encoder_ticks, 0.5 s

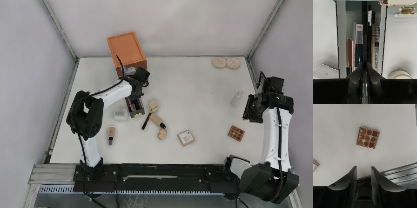R joints -19 63 64 -67 0 0, 202 -374 196, 40 -14 -91, -33 -94 0, 23. L joints -30 109 78 -35 -29 -44, 391 151 80, 55 24 -80, 36 -93 -3, 4. Camera -171 12 940, 51 2 -86, 1 -100 -1
1833,2761,2782,1289,2047,2050,23,1705,3286,2930,1648,1718,1545,4

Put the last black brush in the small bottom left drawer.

1833,2761,2782,1289,2047,2050,23,1718,3297,2844,1730,1715,1542,15
